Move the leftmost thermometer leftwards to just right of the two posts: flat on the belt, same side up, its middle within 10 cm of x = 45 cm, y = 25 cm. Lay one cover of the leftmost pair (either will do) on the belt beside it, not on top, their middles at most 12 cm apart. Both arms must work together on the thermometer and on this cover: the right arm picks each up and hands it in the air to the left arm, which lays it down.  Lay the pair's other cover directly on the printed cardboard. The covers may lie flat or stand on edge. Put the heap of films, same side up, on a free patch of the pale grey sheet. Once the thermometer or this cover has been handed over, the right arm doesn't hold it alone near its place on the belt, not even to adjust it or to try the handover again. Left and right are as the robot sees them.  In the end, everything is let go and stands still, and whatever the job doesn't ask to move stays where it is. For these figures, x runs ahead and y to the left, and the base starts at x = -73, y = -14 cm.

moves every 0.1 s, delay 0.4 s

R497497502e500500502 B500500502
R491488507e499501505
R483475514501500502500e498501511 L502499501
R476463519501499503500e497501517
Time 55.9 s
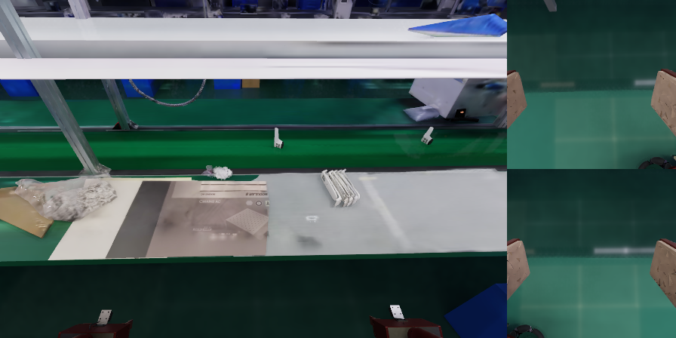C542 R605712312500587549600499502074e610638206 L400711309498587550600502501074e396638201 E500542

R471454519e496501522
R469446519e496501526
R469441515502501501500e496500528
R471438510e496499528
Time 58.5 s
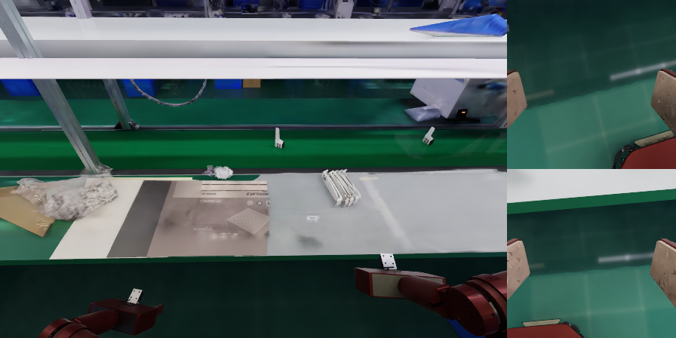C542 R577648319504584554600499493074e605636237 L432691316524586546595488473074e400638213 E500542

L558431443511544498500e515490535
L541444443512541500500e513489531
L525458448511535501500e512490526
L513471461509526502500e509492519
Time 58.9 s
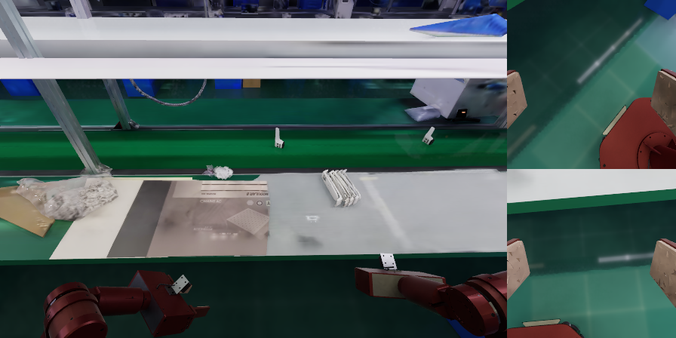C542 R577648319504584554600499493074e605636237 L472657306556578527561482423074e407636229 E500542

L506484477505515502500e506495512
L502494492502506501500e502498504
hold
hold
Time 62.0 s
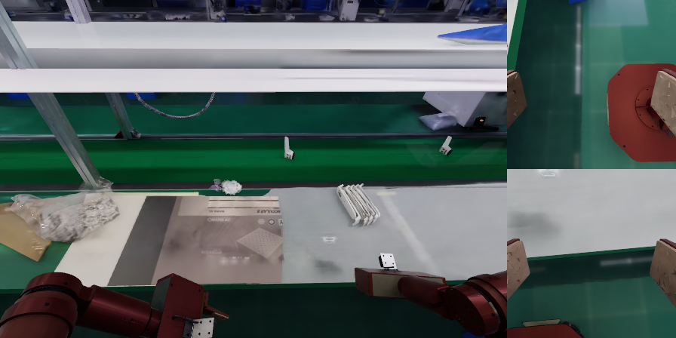C542 R574649319504584554600499494074e602637238 L487633280564577501501500400074e410632243 E500542

B517509500
B517509500
B517509500
B517509500
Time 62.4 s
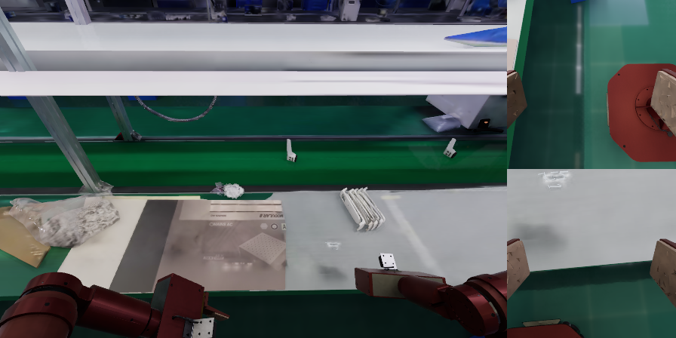C542 R576650319504584554600499493074e603637237 L488634280564577500501500400074e411632244 E500542

B518508500
B518508500
B518508501
B517509501
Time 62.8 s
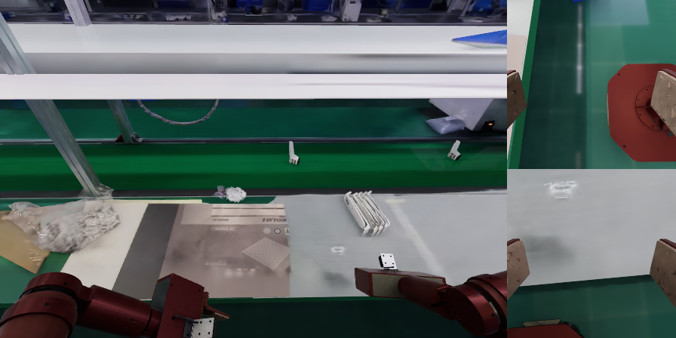C543 R574649316506584554600499491074e600637233 L486634279564577499498500400074e408632245 E500542

B517509501
B517509500
B517509500
B518509500
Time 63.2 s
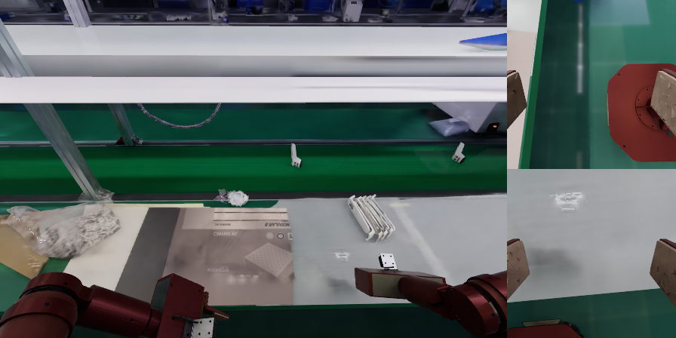C542 R574649319504584554600499493074e602637237 L486634280564577501501500400074e410632244 E500542

B518508500
B518508500
B518508500
B517509500
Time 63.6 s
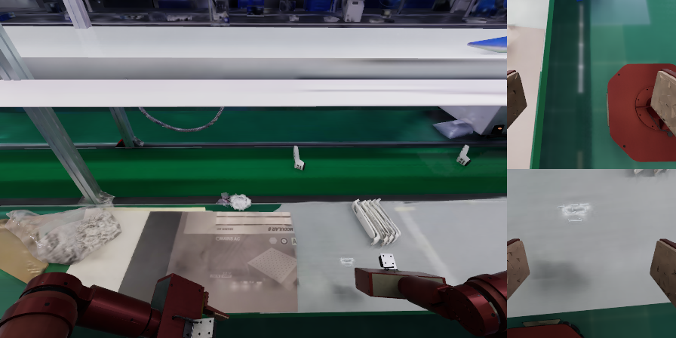C542 R573649319505584554600499492074e600636237 L485633280564577500500500400074e408632245 E500542

B517509500
B517509500
B517509500
B518509501
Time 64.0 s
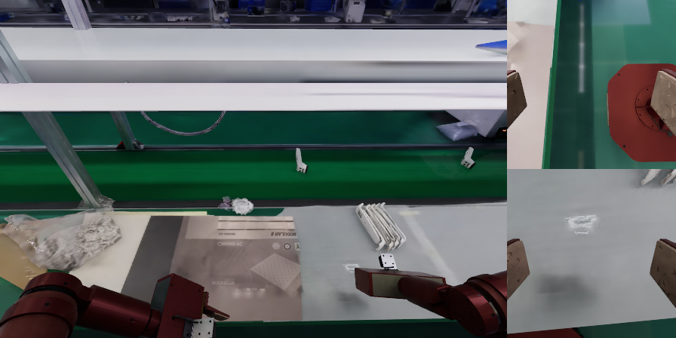C543 R576649321504584554600499493074e603637239 L488634281564577501501500400074e412632245 E500542

B518509501
B518508500
B517508500
B517508500
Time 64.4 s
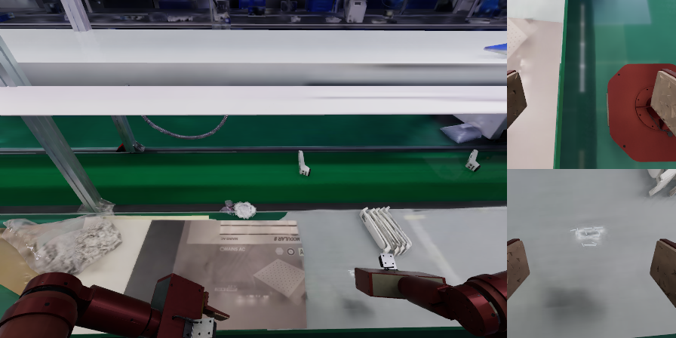C542 R576651320504584554600499494074e604639239 L488636280564577501502500400074e412634244 E500542

B517509500
B517509500
B518509500
B518509501
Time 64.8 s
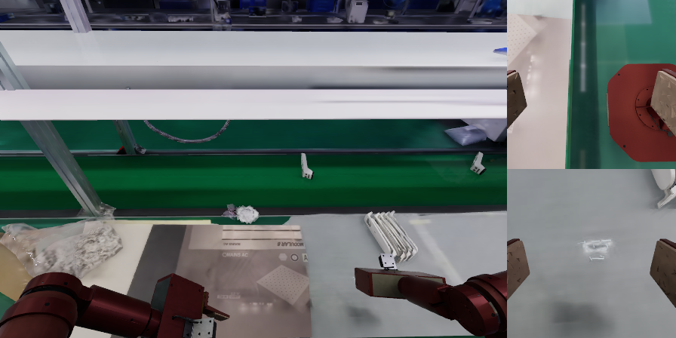C542 R573649319505584554600499493074e600637237 L485634280564577500500500400074e408632245 E500542

B518509500
B517509500
B517508500
B517508500
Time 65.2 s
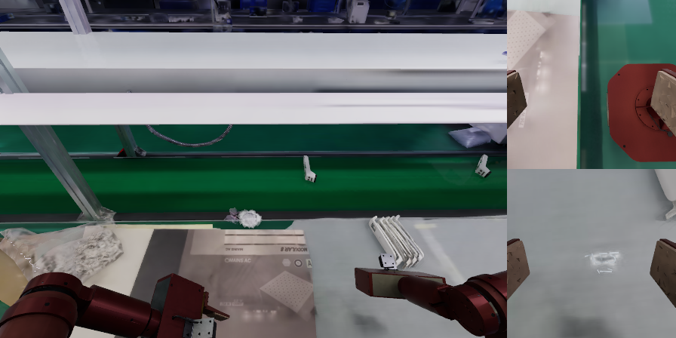C542 R573647313505584554600499492074e600635231 L485631274564577500500500400074e408630239 E500542

B517508501
B518509501
B518509500
B518509500
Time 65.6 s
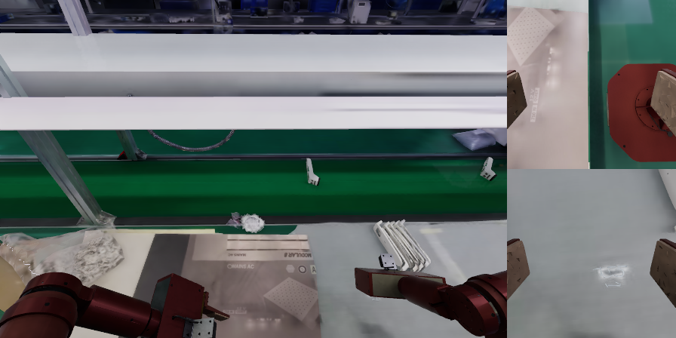C542 R576649317504584554600499493074e604637235 L489634277564577501501500400074e412632241 E500542

B518509500
B517509500
B517509500
B517508500
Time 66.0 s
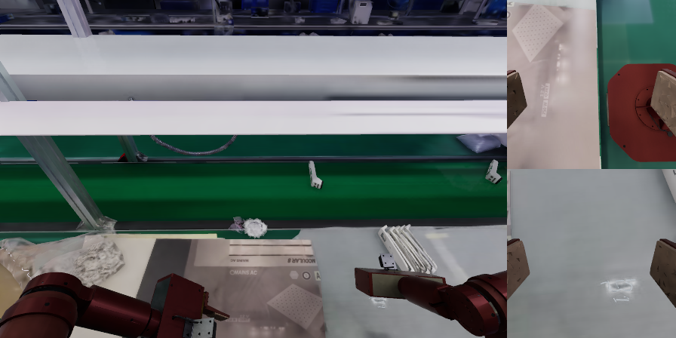C543 R572648319505584554600499492074e599635238 L484632281564577500500500400074e407631245 E500542

B517508500
B518508501
B518509501
B518509500
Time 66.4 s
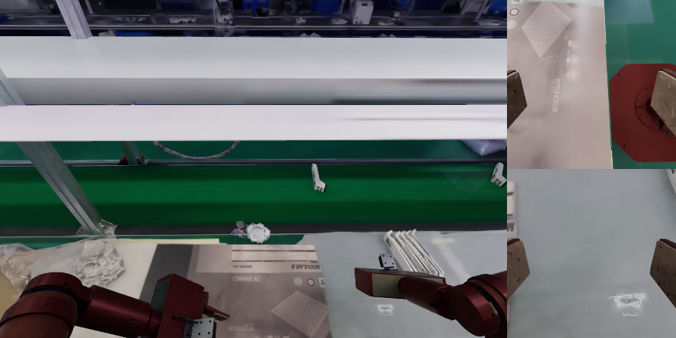C542 R578648319504584554600499493074e606636237 L490633279564577501501500400074e414631243 E500542

B517509500
B517509500
B517508500
B517508500
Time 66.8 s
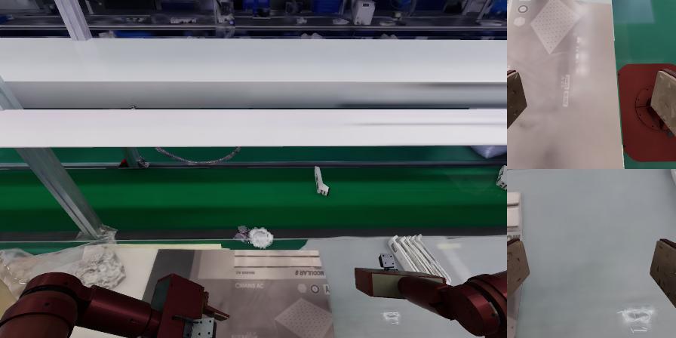C543 R575647319504584554600499493074e603635238 L487632280564577500501500400074e411630245 E500542

B518508500
B518509500
B518509501
B517509501
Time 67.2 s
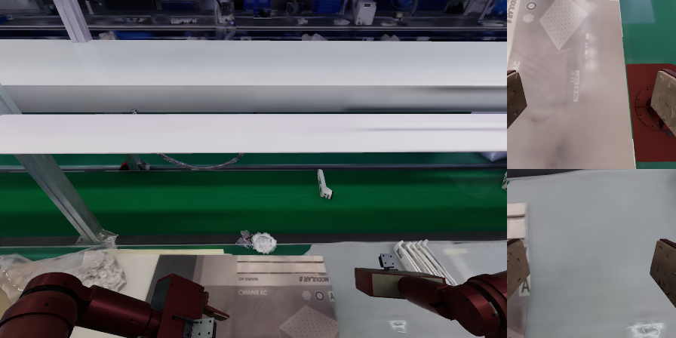C542 R575648318504584554600499493074e602636236 L487633279564577500501500400074e410631243 E500542

B517509500
B517509500
B517509500
B518509500
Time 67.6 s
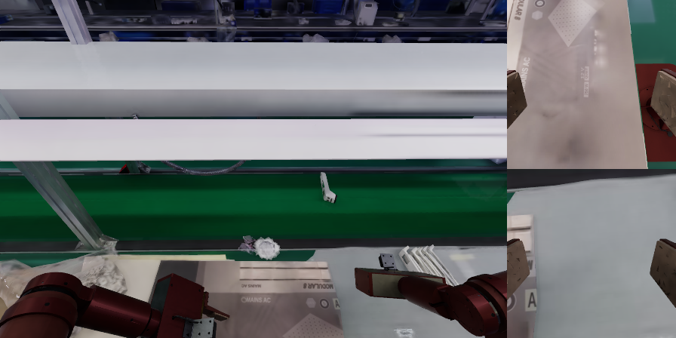C542 R575647320504584554600499493074e602634238 L487631281564577500500500400074e410629245 E500542

B518508500
B518508501
B518508501
B517509500
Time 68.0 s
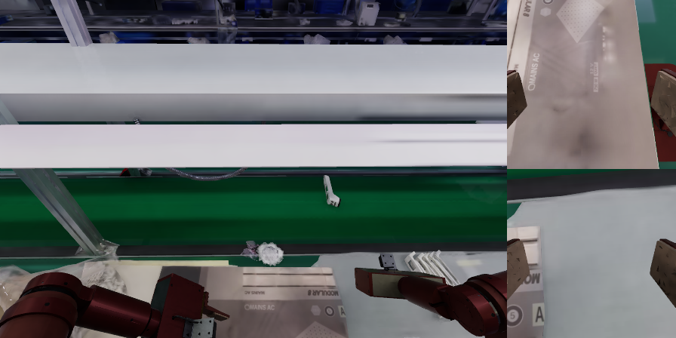C543 R576649317504584554600499493074e603637235 L488633278564577501501500400074e411632242 E500542

B517509500
B517509500
B517509500
B518509500
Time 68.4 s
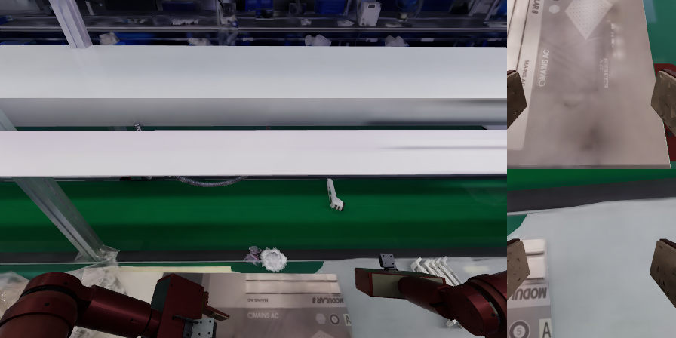C542 R574649315504584554600499493074e601636233 L486633276564577500501500400074e409632240 E500542

B518509500
B518508500
B518508501
B517508501
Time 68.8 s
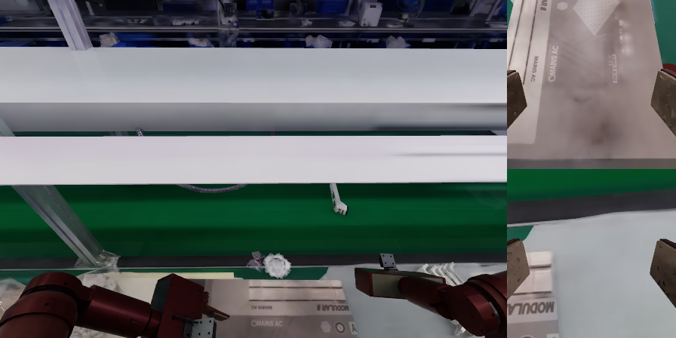C542 R575645324503584554600499496074e605633243 L489630282564577503504500400074e413628244 E500542

B517509500
B517509500
B517509500
B518509500
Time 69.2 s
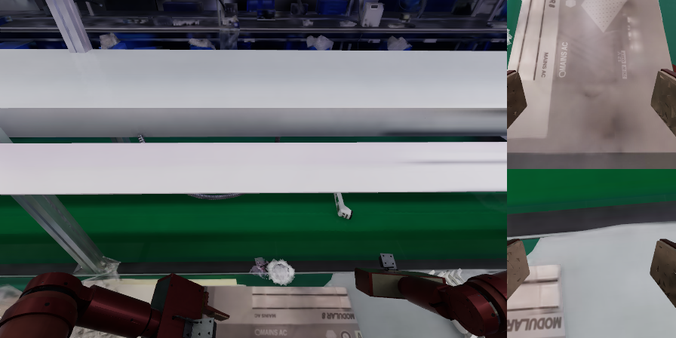C543 R575651317505584554600499492074e602639235 L487636278564577500500500400074e410634243 E500542

B518509501
B518508500
B517508500
B517508500
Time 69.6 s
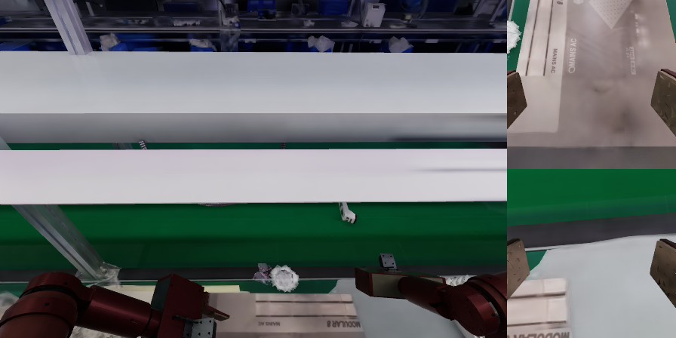C542 R574654317504584554600499493074e602641235 L487638278564577501501500400074e410637242 E500542

B517509500
B517509500
B518509500
B518509500
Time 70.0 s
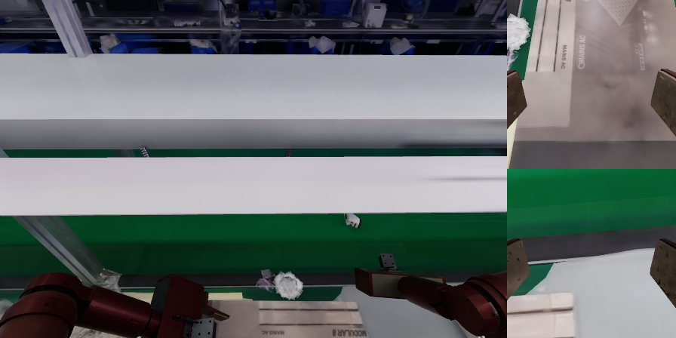C542 R577649318504584554600499493074e605637236 L489634279564577501501500400074e413632243 E500542

B518509500
B517509501
B517508501
B517508500
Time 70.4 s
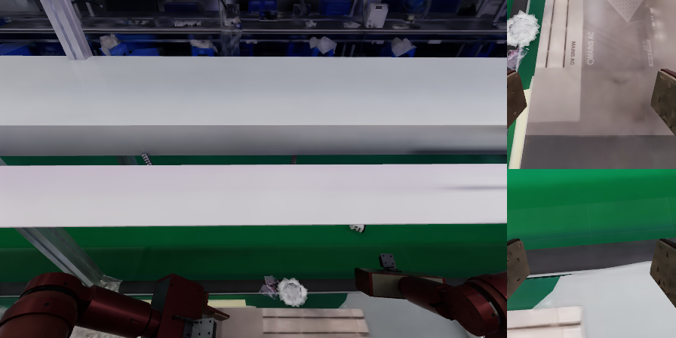C542 R575651316505584554600499492074e602639234 L487636278564577500500500400074e410634242 E500542

B513506500
B509504500
B505503500
hold
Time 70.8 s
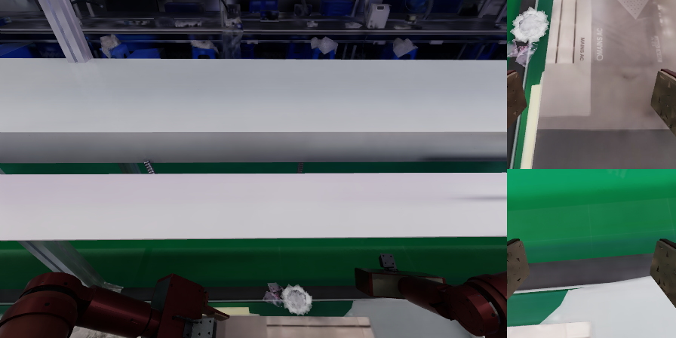C542 R575648317504584554600499493074e603636235 L488633278564577501501500400074e411631242 E500542

hold
hold
E450611
E450611
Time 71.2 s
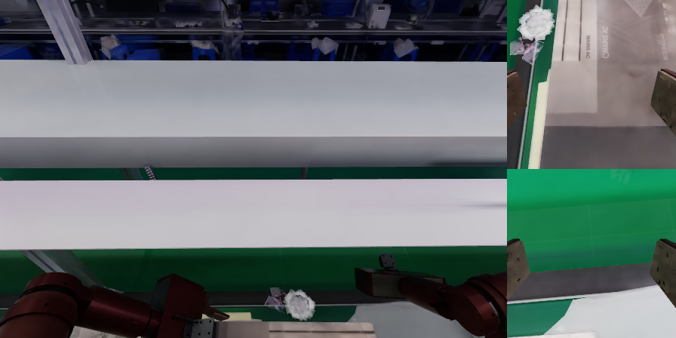C542 R574648318504584554600499493074e602636236 L486632278564577501501500400074e410631242 E499543

E479569
E498518
hold
hold
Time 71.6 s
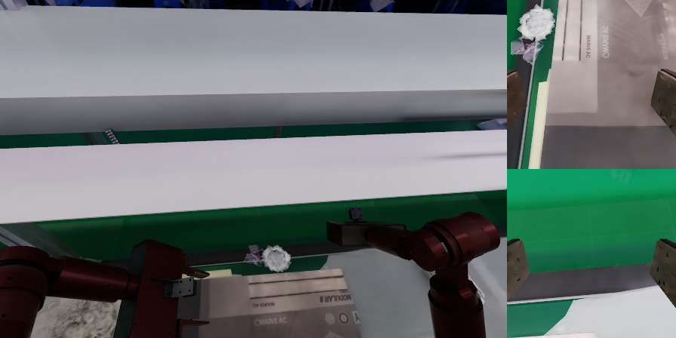C550 R568645321499584554600499502074e603633243 L484629274564577507510500401074e411628231 E494552

R499501506e500499502
R499503523502500500500e501497509
R499506543503499500500e503494518
R501509558504499500500e504491526
R504509567505499500500e505488530
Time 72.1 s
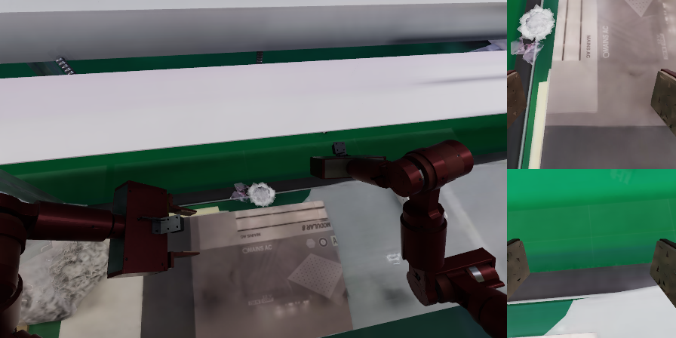C564 R562643325497584554600499507074e601630248 L481627273564577510515500401074e410625226 E490564

R507509571505499500500e504485532
R511507568505500501500e504484531
R513505560505501501500e504485527
R513503546504502501500e503487521
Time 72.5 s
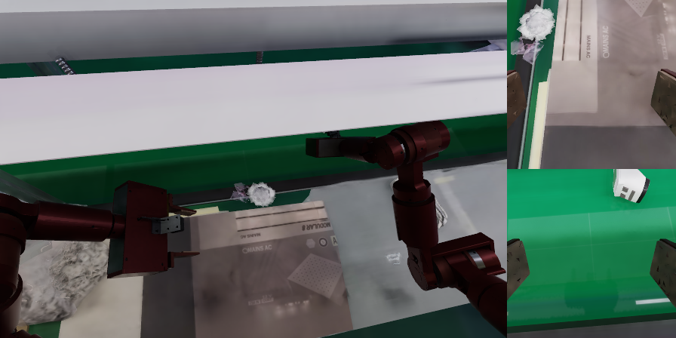C564 R562645340496582557600500508074e602628254 L481627273564577510515500401074e410625226 E490564

R509501527e502492513
R503500510e501497505
R500500502
hold
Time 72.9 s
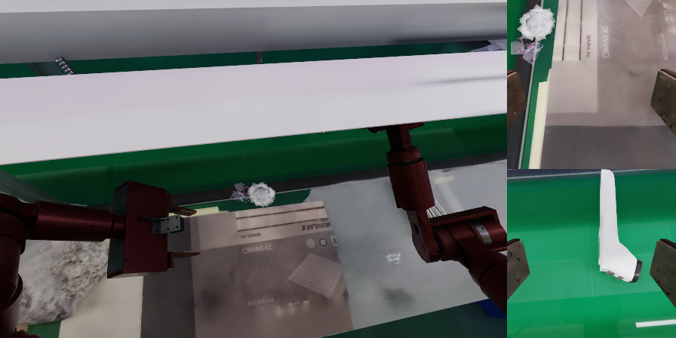C564 R567649370495577563600500508074e604621267 L481627273564577510515500401074e410625226 E490564

hold
hold
R501503505500500500474
R502507509500500500474
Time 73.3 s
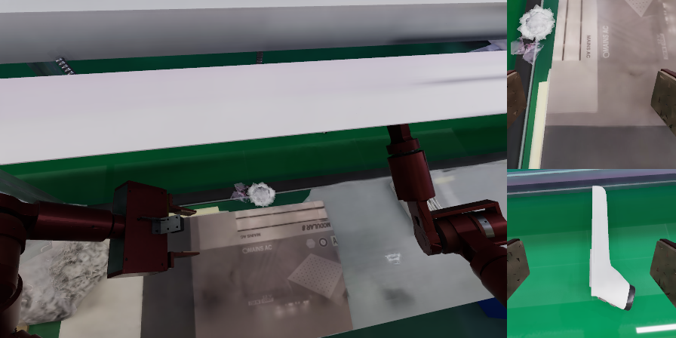C564 R569649375496577564600500507074e604620270 L481627273564577510515500401074e410625226 E490564

R502509511500500500494
R502509511e488500500
R502509510e486501499
R501509510
R502509510
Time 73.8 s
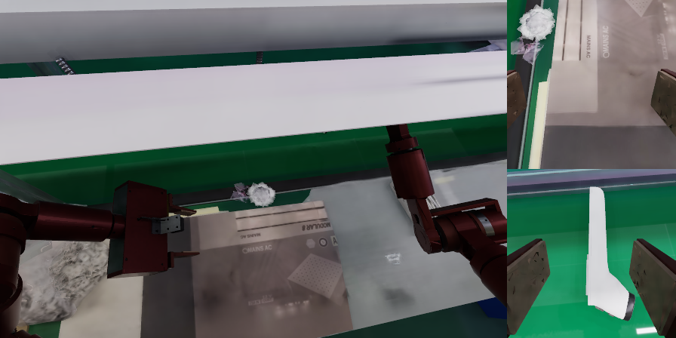C564 R570652377496577564600500507048e604619270 L481627273564577510515500401074e410625226 E490564

R501505507
R500507504
R500512503e489503495
R500514502e488504494
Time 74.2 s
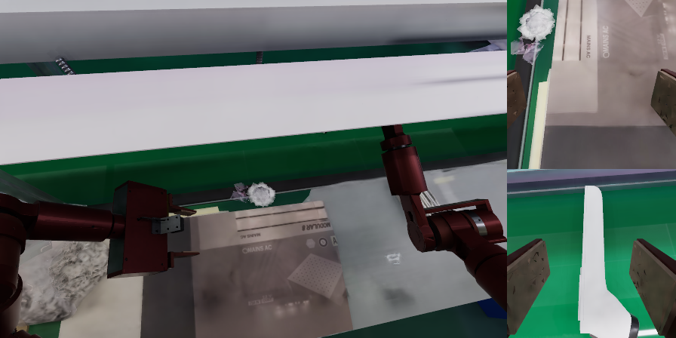C564 R570656382495577564600500507048e600619271 L481627273564577510515500401074e410625226 E490564

R500514501
R500514502
R500514502
R500513502
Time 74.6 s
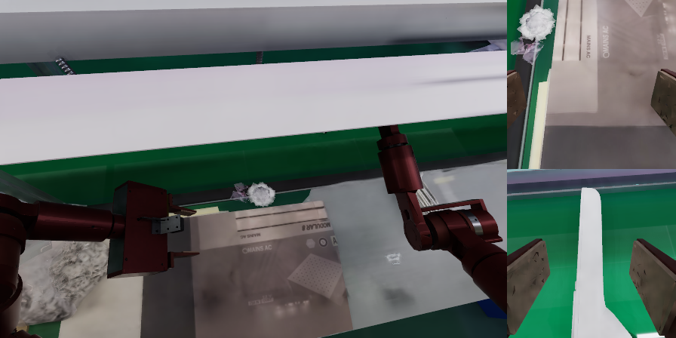C564 R571658384495576564600500507048e599618272 L481627273564577510515500401074e410625226 E490564

R500508501500500499460e494501497
R500502500500500499460e494501497
R499500500500500500476
R500500500500500500483
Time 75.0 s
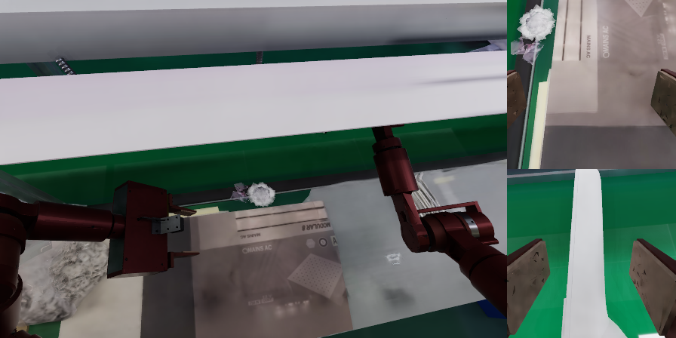C564 R571664385495577564600500507048e597619271 L481627273564577510515500401074e410625226 E490564

R500500500500500500483
R500500500501500500483
R500494500
R501488500
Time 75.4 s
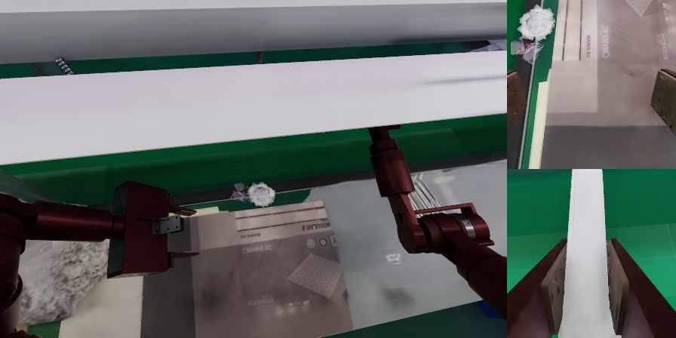C564 R570666385496577564600500507018e595619270 L481627273564577510515500401074e410625226 E490564

R501485500
R500485500
R500486500e492498501
R500486501e491498501
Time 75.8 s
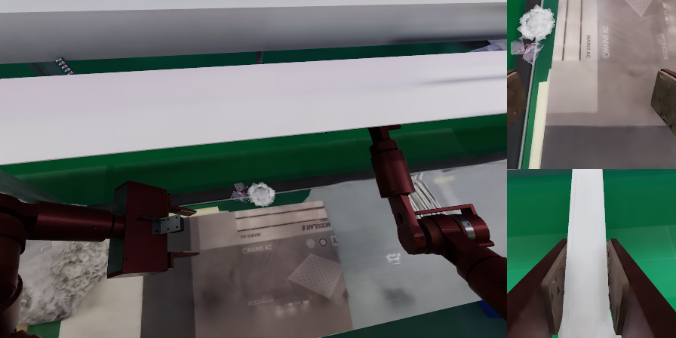C564 R570665385496576564600499508018e595619270 L481627273564577510515500401074e410625226 E490564

R499486500
R500486500
R499485500
R500485500
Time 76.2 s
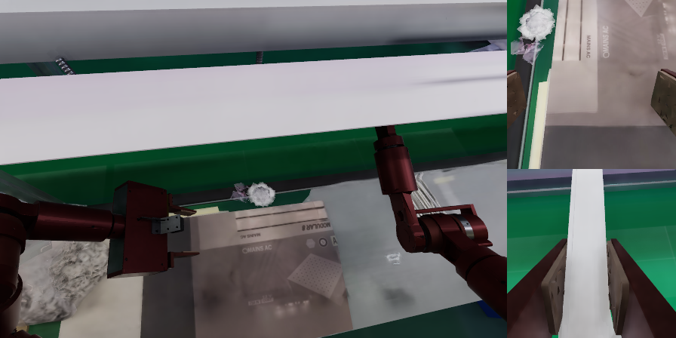C564 R571659385496576565600499507018e594619271 L481627273564577510515500401074e410625226 E490564

R500491500
R500498501e494499500
Re493499499
hold
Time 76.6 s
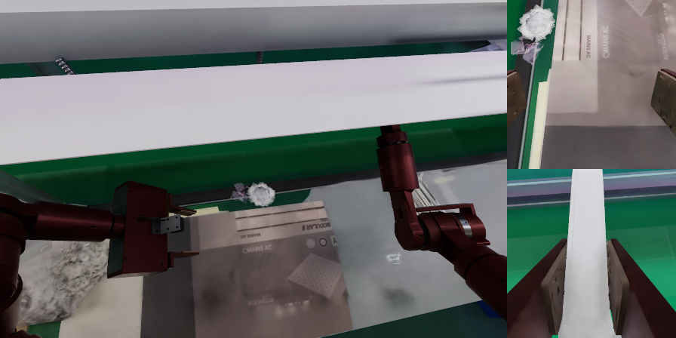C564 R571653385496576564600499507018e593618271 L481627273564577510515500401074e410625226 E490564

hold
hold
hold
R495499497499498500490e500500500
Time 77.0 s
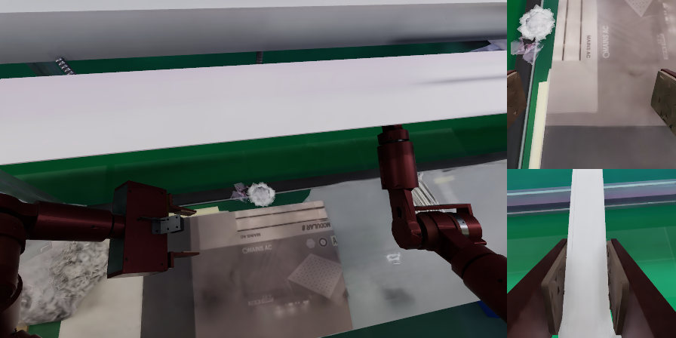C564 R571651385496576565600499507018e592618272 L481627273564577510515500401074e410625226 E490564

R481497489499493500490e500502497
R463496478498486501490e500505493
R446495465498478501490e499507490
R432493451498472500490e499509487
R422493435497466500490e499510485
R419492419498461500490e500510483
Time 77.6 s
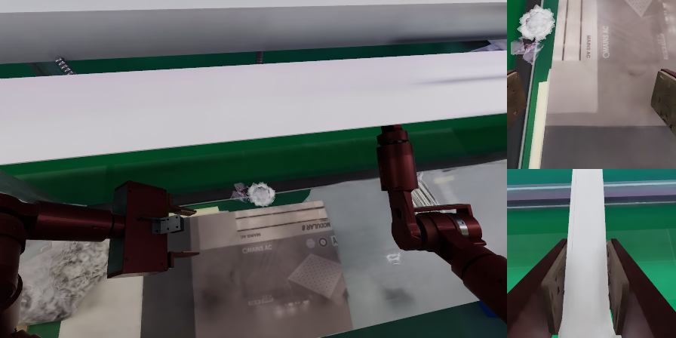C564 R565651382491577563599499515018e592618271 L481627273564577510515500401074e410625226 E490564

R421491404499458501490e500511481
R428490391499455501490e500510481
R441490385499455501490e500509483
R455489386500457501490e501508484
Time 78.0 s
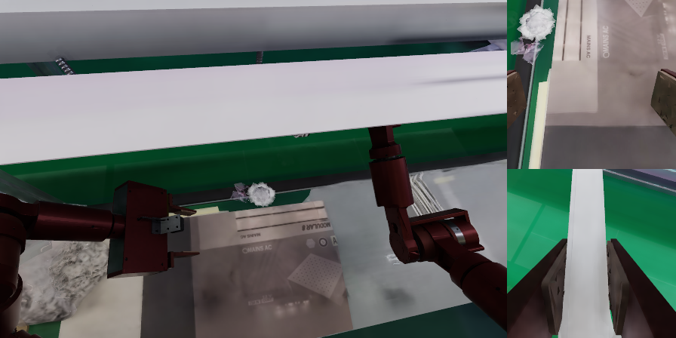C564 R536648358465579551582500557018e591622265 L481627273564577510515500401074e410625226 E490564

R469490394501461502490e501507485
R482491409501466502490e501506486
R492493431501475502490e501504490
R497495459500485502490e501503494
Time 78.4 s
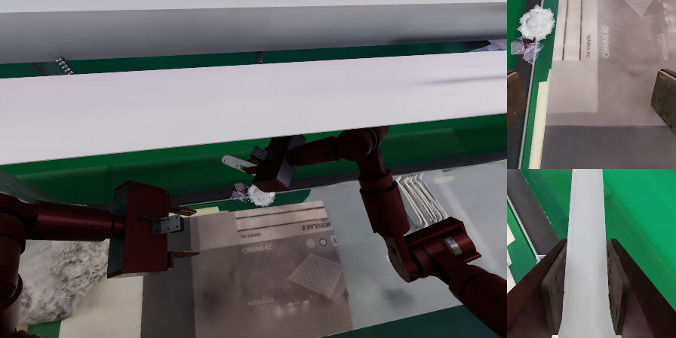C564 R507643313441579518530501595018e592626258 L481627273564577510515500401074e410625226 E490564

R499499484500494500490e500501498
R500500497
hold
hold
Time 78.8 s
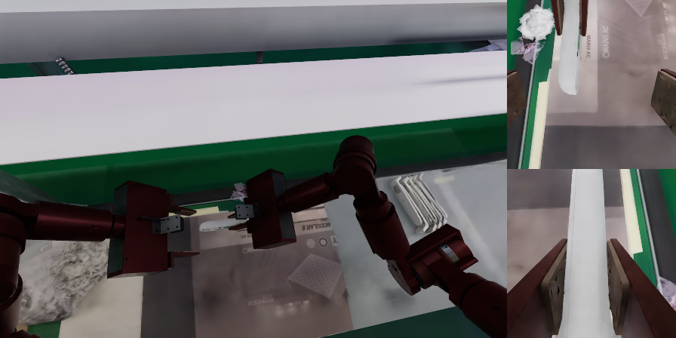C564 R500640279437577492486500599018e592628253 L481627273564577510515500401074e410625226 E490564

hold
L504504501500499499471
L508508502500499499471
L509508501500500500492
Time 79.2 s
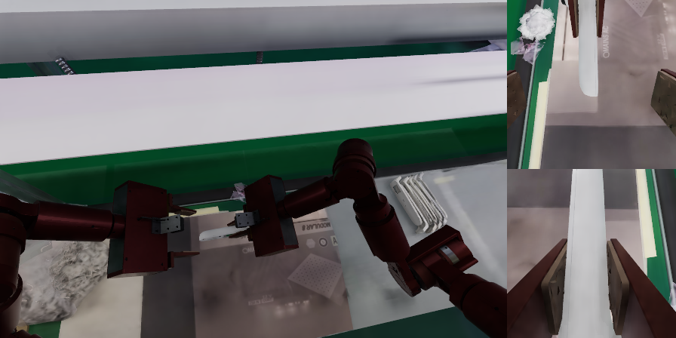C564 R500640276437577489483500599018e592629252 L481627273564577510515500401074e411625226 E490564

L509507501e494499501
L508507502e491499502
L506507502500499500500
L505504501
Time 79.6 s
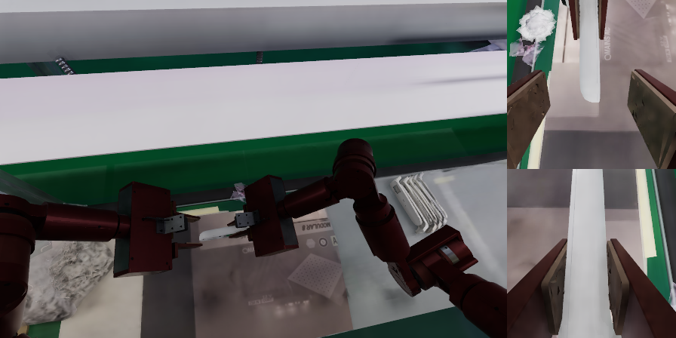C564 R500640276437577489483500599018e592629252 L483628274564576510516500401045e411626225 E490564

L503505500
L502506500e492500500
L502506500e491499501
L501505501
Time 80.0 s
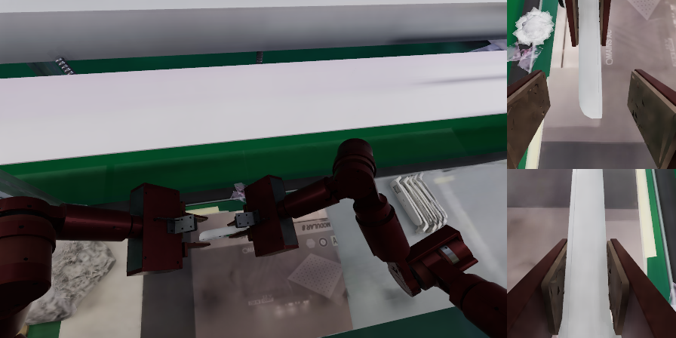C564 R500640276437577489483500599018e592629252 L486631274564576511516501401045e409626225 E490564

L501504501
L501505500
L501504500
L501504500
